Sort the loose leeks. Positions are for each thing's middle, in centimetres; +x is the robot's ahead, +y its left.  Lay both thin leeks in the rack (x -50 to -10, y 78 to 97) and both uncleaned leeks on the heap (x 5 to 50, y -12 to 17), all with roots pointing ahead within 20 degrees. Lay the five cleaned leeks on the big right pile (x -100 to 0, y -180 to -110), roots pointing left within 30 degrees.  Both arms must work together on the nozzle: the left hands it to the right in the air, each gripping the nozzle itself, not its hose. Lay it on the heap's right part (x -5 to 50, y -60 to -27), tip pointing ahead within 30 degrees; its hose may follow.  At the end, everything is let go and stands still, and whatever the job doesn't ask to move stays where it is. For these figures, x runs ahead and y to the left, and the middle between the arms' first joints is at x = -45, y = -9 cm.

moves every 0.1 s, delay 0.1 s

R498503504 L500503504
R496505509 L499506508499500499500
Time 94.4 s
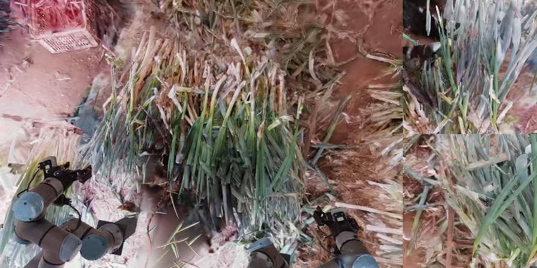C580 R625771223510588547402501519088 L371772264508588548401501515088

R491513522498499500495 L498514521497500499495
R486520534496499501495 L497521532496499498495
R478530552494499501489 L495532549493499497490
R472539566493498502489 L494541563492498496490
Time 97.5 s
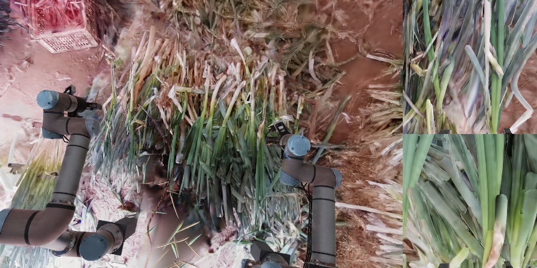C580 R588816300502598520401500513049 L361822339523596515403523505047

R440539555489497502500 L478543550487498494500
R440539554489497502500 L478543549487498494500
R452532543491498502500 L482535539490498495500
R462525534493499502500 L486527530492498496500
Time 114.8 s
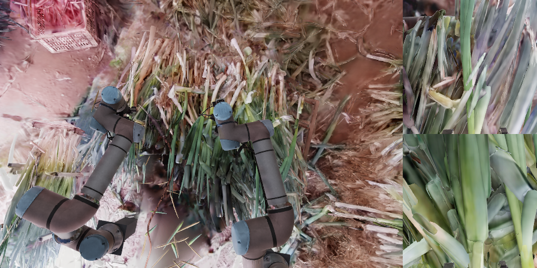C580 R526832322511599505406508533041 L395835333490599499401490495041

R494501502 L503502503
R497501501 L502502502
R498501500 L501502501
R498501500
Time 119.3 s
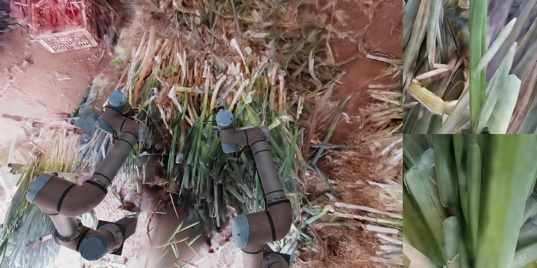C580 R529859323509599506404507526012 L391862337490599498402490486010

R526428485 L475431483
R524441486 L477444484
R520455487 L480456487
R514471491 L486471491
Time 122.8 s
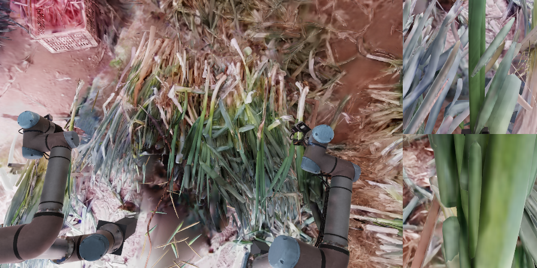C580 R629833295510599500401510495012 L319840298508599489401507493010

R609497445494481498490 L420502445497502493491
R608497442493480498490 L424504441497503493491
R607497439493479498490 L426505438497503493491
R605497437493477498490 L430505433497503493491
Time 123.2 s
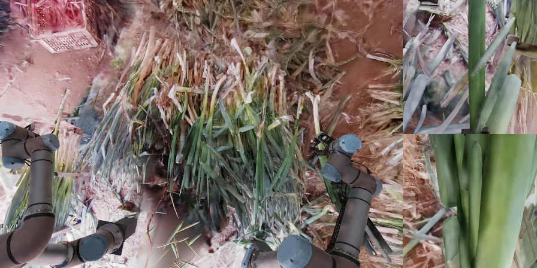C580 R656832283512599497403511478012 L300840285513598486401513495010

R604497435492477498490 L433506430497502493491
R603498433492476498490 L438507426497502493491
R603498432492476498490 L442508423497502493491
R603498432492476498490 L447509419497502494491
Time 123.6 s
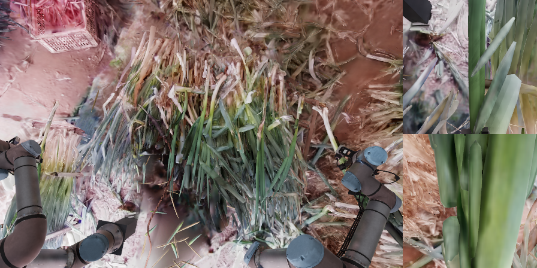C580 R682832268515599493409511459012 L284841268519597484402518496010

R602498432492476498490 L451510416497502494491
R601499430492476498490 L454511414497502495491
R600500428492475498490 L457510412497502495491
R597502424492475498490 L459510412497502495491
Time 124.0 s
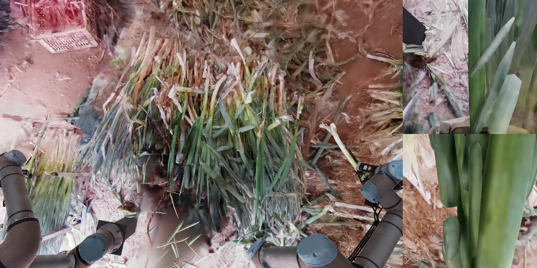C580 R707831252518598490420509441012 L271844248523595481403523498010

R594504420492474498490 L460509411497502495491
R589508415491473498490 L460510411497502495491
R584510411491473498490 L461511412497502495491
R577514406491473498490 L464517418497502495491
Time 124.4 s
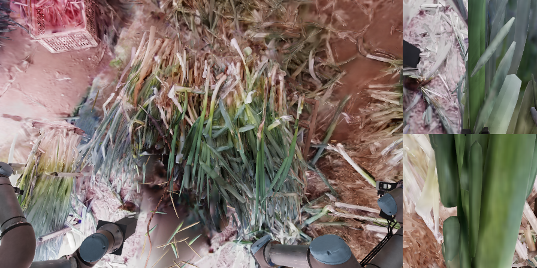C580 R730831233523597488434506425012 L262846226526594479404527499010

R572517402491472498490 L467522425498502495491
R567519398491472497490 L473533439498501496491
R563521396491472497490 L478541451499501497491
R558523400491473498490 L485551466
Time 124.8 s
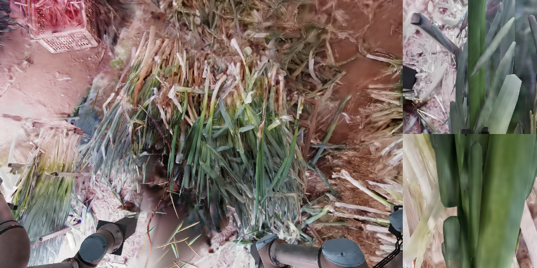C580 R749835211528595487454502411012 L254851208530593477405530500010

R554524403491475498490 L490558477
R545533418493479498490 L494562487
R538542432494483499490 L497564493
R528554451496489499490 L499560496
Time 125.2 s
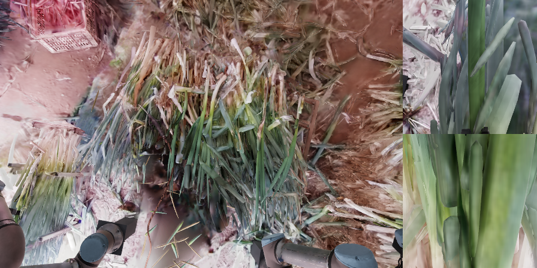C580 R762840188532594487473496404012 L251863201531592476405531500010

R520563465498493500490 L500556498
R512560478499497500490 L500547499
R507554486 L500539499
R504543492 L500530499
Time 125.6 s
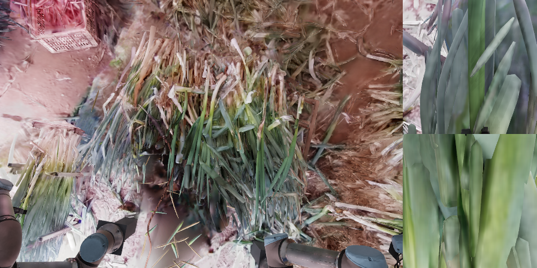C580 R768853178534593487480494402012 L251877201531592476405531500010

R502535496 L501524500
R501524498 L501517500
R500516499 L501511500
R500510500500500500523 L500507500500500499523
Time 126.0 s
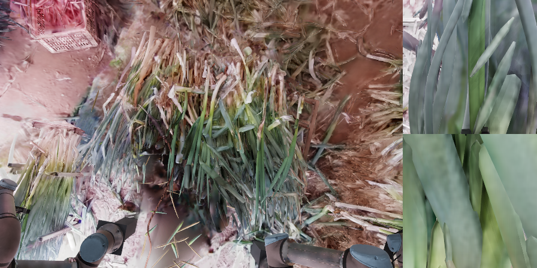C580 R769862177534593487481494402012 L251883201531592476405531500010

R499506500500500500523 L500504500500500499523
R499505500500500500523 L500503500500500499523
R499504500500500500523 L500501500500500500523
R499503500500500500520 L499499501500500500515
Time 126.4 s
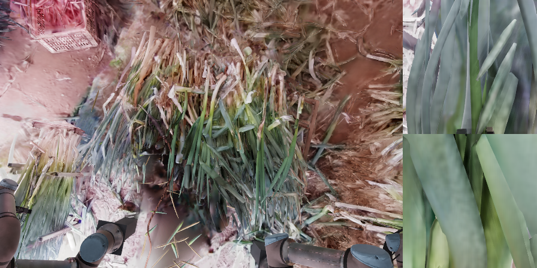C580 R769863177534593487480494402022 L251884201531592476405532500025

L500499500
hold
hold
hold
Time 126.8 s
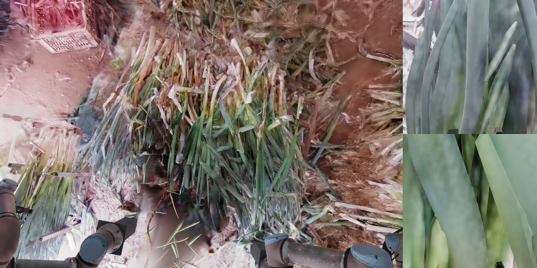C580 R769864177534593487481494402035 L251884201531592476405532500032

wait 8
R499494501 L499498501
R497488502 L498497502
R491472504 L497493503
R485458506 L495489504
R472442513500501501500 L493483505
R460432519501502501500 L492478506
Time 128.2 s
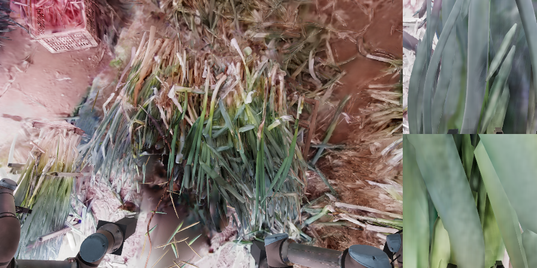C580 R767858178534593487480494402035 L251883201531592476405532500032

R443435530502505502500 L490471508
R428442540503508502500 L488466510
R415455549504511502500 L489459513
R406466555505514503500 L489455516
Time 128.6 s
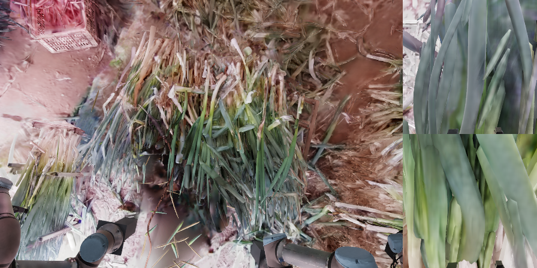C580 R755843184533594488477495403035 L248876202531592476405532500032

R401475559506516503500 L494453520501499501500
R398482561506516503500 L498452523501498502500
R396487562506517503500 L505454526501498503500
R395490563506517503500 L511456529502497503500
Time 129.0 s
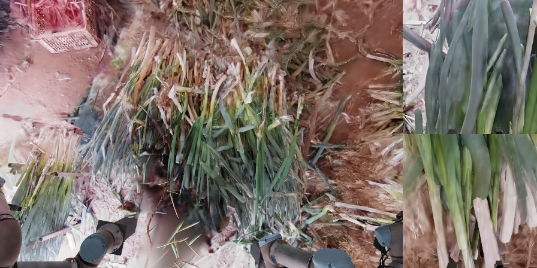C580 R735836196529595488467498406035 L247867206531592476405532500032

R394494563506517503500 L519459533502497504500
R394496563506517503500 L526462535503496504500
R394499562506517503500 L531464538503496504500
R394501562506517503500 L535467538503496504500
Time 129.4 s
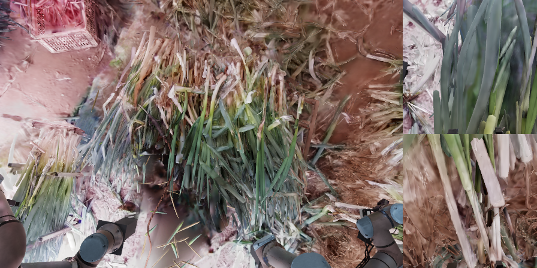C580 R706833213525596489452503412035 L250855214528593478404528498032

R394503562506517503500 L537468539503496504500
R394504563507517503500 L538469539503496505500
R394504563507517504500 L539470539503496505500
R394504563507517504500 L540471540503496505500
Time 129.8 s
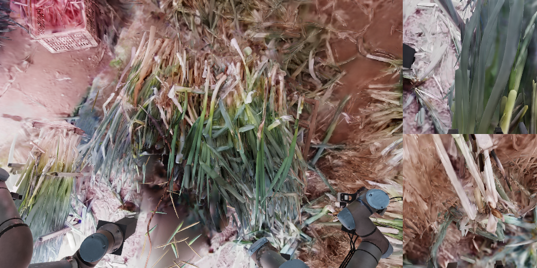C580 R681834228521597491440506420035 L259848224525595482403525495032

R394504563506517504500 L540472541503495505500
R394504563506517503500 L540473541503495505500
R395503564506517503505 L541475542503495505500
R395504564506517503505 L541476542503495505500
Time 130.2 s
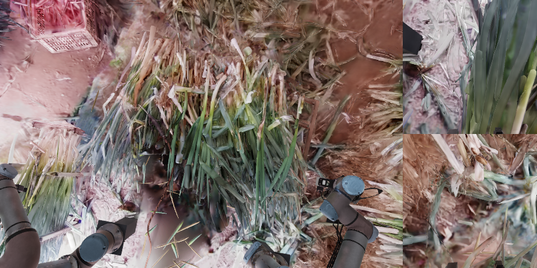C580 R655835243517598494429508430035 L268841234522596484403521492032

R395503564507517503506 L542478543503496505505
R395503564507517503506 L542480543503496505505
R394503564507517503500 L542482543503496505511
R394504564506517504500 L543483544503496505511
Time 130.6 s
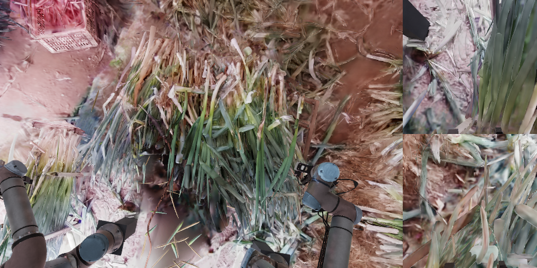C580 R630835258514599498419510442039 L278835244518598487402517489034

R394504564506517504500 L543485544503495505513
R394504564506517504500 L543487545503495504512
R394504564506517503500 L544489545503495504513
R394504564507517503500 L544490545503496504512
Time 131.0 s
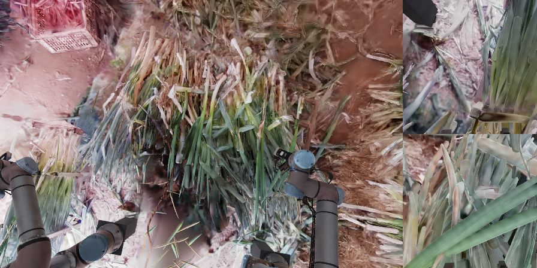C580 R604836273510599501412510454040 L288831255514598490402513485046

R394504564507517503500 L544492545503496505514
R394504564507517503500 L544492545503496505512
R394504564507517503500 L544493545503496505514
R394504564506517503500 L544493545503495505512
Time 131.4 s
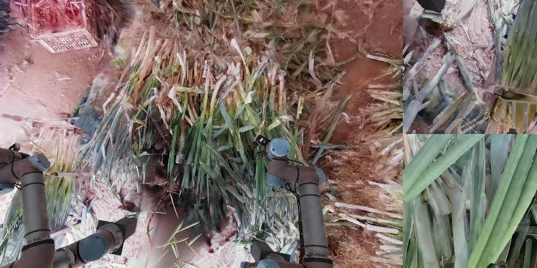C580 R579837288508600505406510468040 L298829266511599493402509482058

R394504564506517504500 L544494545503495505513
R394505564506517504500 L544494545503495505511
R394505564506517504500 L543493545503496505512
R394505564507517503500 L542493545503496505511
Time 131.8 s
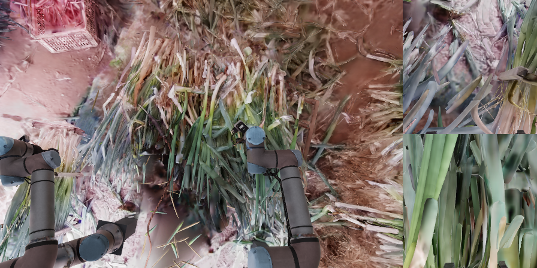C580 R554838304506599510402508482040 L309828276507600495403506478070

R394505564507516503505 L539494542503496504511
R394505564507516503505 L537495539503497504510
R395505562506516503506 L532496534503497503508
R397505561506516503506 L529496531502497503507
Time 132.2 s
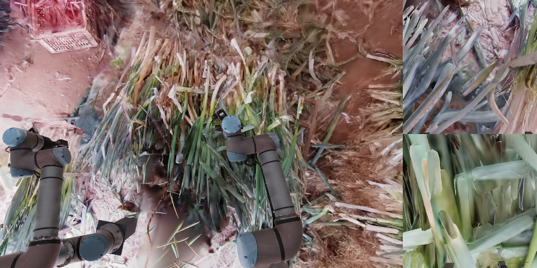C580 R528838319505599514400506497041 L318826286503600498403502475080

R407505555505515503500 L523497525502498502505
R417504548505513503500 L519497522501498502505
R436504537504510502500 L514498517
R452504527503508501500 L511499513
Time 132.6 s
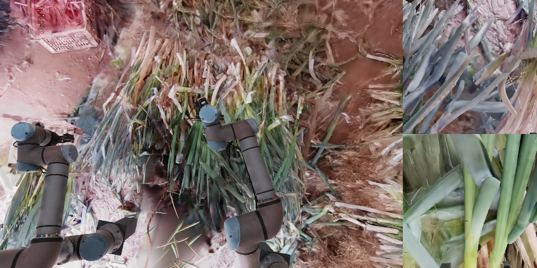C580 R505839333505598518400503509046 L324825293501600499404501473086

R469503517502505501500 L507499509
R482503509501503500500 L504500505
R490502505 L502500503
R495502502 L501500502
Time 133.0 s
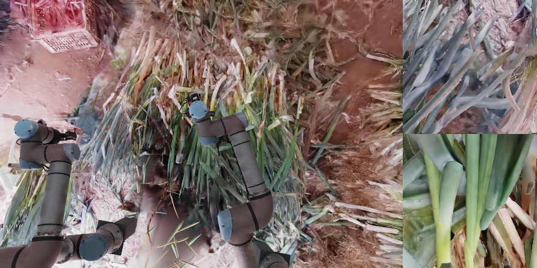C580 R496839338505598520401502515046 L326825295500600499404500473087

R497502501
R498502500
R499502500
hold
